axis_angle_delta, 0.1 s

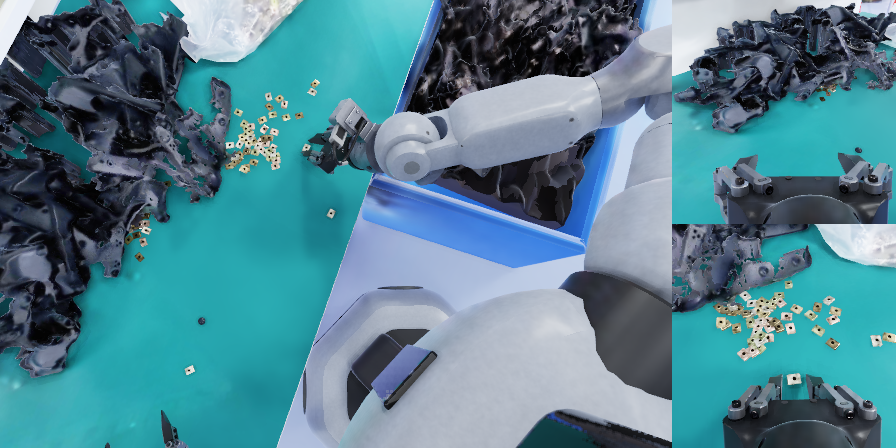R 457 -197 13, 60 14 -79, 23 -97 0, 27. L 294 324 133, 77 -23 -59, -27 -96 2, 90. Camera 182 10 906, 14 -15 -98, -72 -69 0

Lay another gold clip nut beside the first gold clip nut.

right position: -0.1 0.0 -0.4; rotation: 0.08 0.97 -0.24 0.5; gripper: 0.0
